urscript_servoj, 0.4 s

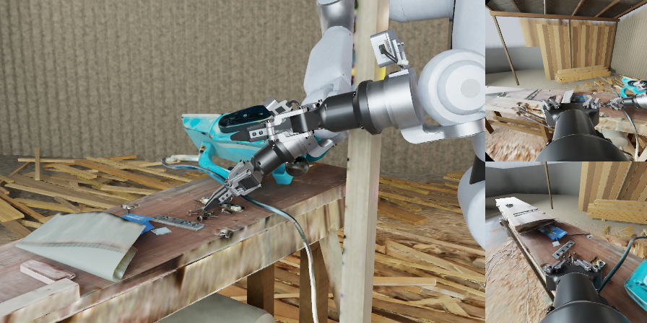R joints -160 -66 90 104 106 11 51, 548 38 25, 75 27 -60, 34 -94 0, 11. L joints 100 -61 -73 -136 -39 34 22, 419 333 242, 93 -25 -27, -26 -96 -3, 90. Camera 259 1249 448, 17 -95 -26, -98 -18 0
servoj([-2.7922, -1.1554, 1.5768, 1.8151, 1.8524, 0.1940, 0.8897]) # right
rq_move(224) # right
servoj([1.7402, -1.0703, -1.2817, -2.3671, -0.6859, 0.5968, 0.3763]) # left
rq_move(0) # left

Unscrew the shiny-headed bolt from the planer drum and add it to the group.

servoj([-2.7660, -1.1763, 1.5347, 1.8076, 1.8782, 0.2268, 0.8737]) # right
rq_move(255) # right
